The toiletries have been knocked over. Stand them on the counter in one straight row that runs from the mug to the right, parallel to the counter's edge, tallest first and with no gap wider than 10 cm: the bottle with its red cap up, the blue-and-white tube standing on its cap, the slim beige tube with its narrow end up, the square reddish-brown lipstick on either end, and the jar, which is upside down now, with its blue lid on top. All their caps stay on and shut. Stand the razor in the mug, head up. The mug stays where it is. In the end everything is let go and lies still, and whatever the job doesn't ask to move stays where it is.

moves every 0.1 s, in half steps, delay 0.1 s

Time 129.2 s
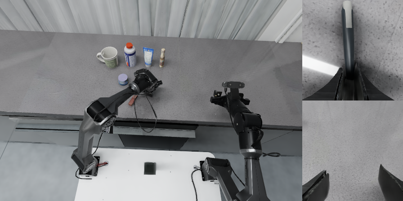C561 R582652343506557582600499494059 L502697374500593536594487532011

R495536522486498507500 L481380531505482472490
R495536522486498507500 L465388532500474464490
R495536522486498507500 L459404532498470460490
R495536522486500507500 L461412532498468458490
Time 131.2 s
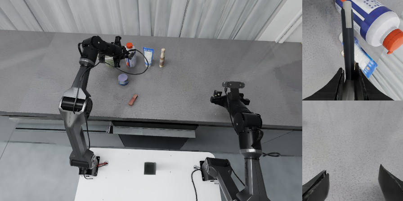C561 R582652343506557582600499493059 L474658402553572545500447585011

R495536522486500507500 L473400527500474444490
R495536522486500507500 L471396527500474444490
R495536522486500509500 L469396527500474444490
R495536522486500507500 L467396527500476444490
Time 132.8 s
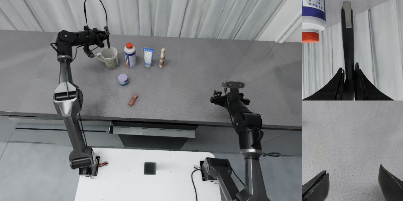C561 R582652343506557582600499494059 L447646424566540564434490574011

R495536522486500507500 L505428488509500480490
R495536522486498507500 L511430483509502482490
R495536522486498507500 L513434481509504484490
R495536522486498507500 L513430481511504485490
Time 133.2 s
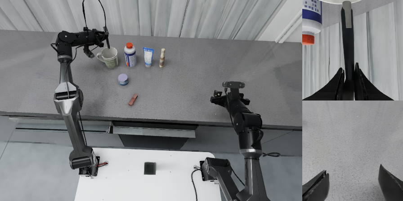C561 R582652343506557582600499493059 L446648426566540564432493573011

R495536522486500507500 L513426479511504485490
R495536522486500509500 L513420479513504485490
R495536522486500509500 L513418479513502485490
R495536522486498507500 L513420479513502485490
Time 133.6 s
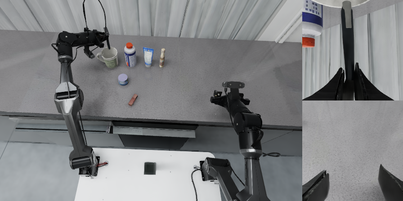C561 R582652343506557582600499493059 L446649426566541563433494574011

R495536522486498507500 L513420479513502485490
R495536522486498507500 L513420479513502485490
R495536522486500507500 L513420479513502485490
R497536522486500507500 L513420479513502485490
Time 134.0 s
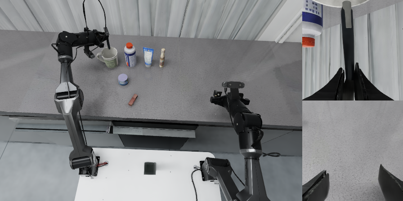C561 R582652343506557582600499494059 L446649426566541563433494574011

R495536522486500507500 L513420479513502485490
R497536522486500507500 L511426479513502487490
R495536522486500507500 L509440484512502489490
R495536522486498507500 L506464492508502494490
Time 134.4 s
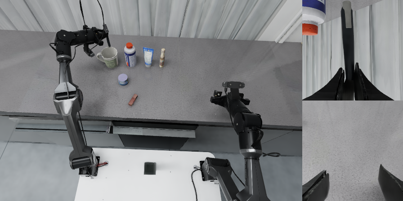C561 R582652343506557582600499493059 L447643425568536564433494574011

R495536522486498507500 L502484498
R495536522486498507500 L502490500
R495536522486500507500 L502492500
R495536522486500507500 L502492500
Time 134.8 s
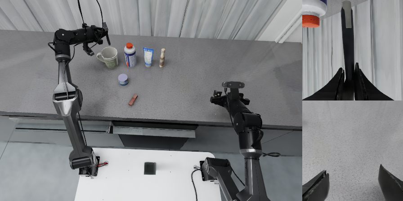C561 R582652343506557582600499494059 L447640424568534565433493574011

R495536522486500509500 L502492500
R497536522486498507500 L502492500
R495536522486498507500 L502494500
R495536522486498507500 L502494500
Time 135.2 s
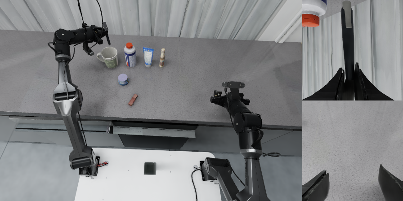C561 R582652343506557582600499494059 L447640424568534565433493574011

R495536522486500507500 L502494500
R495536522486500507500 L502494500
R495536522486500509500 L502494500
R497536522486500507500 L502494500
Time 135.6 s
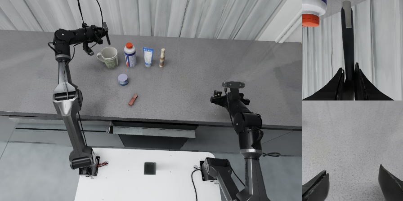C561 R582652343506557582600499493059 L447640424568534565433493574011

R495536522486498507500 L502494500
R495536522486498507500 L502496500
R495536522486498507500 L502496500
R495536522486500507500 L500496500
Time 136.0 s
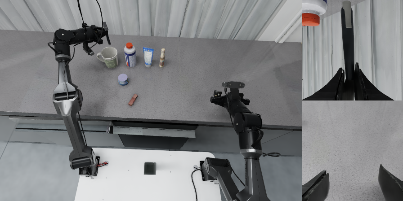C561 R582652343506557582600499494059 L447640424568534565433493574011

R495536522486500507500
R495536522486500509500 L498512502498500500490
R495536522486498507500 L498526506494500502490
R495536522486498507500 L496556508488502505490
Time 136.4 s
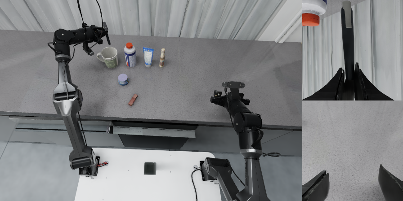C561 R582652343506557582600499493059 L447640424568534565433493574011

R495536522486498507500 L492580510482504509490
R495536522486500507500 L494580510484504509490
R495536522486500507500 L494588506484506507490
R495536522486500509500 L494588502486506507490
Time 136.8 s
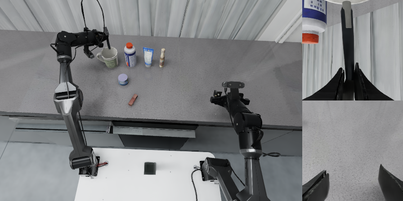C561 R582652343506557582600499494059 L446650425568540561434496575011

R497536522486498507500 L496574500488504507490
R495536522486498507500 L496562500492502504490
R495536522486498507500 L494552500
R495536522486500507500 L496544500
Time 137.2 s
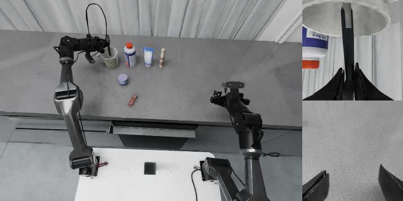C561 R582652343506557582600498494059 L445661425568546557436499577011

R495538522486500507500 L498532498
R495536522486500509500 L502520496
R497536522486500507500 L502514496500504498490
R495536522486498507500 L504506494
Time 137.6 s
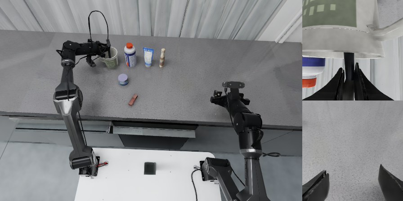C561 R582652343506557582600499493059 L444668425567547557435499576011

R495536522486498507500 L504504494
R495536522486498507500 L506506494498504500540
R495536522486500507500 L506508494498504500540
R495536522486500509500 L506510494496504500532
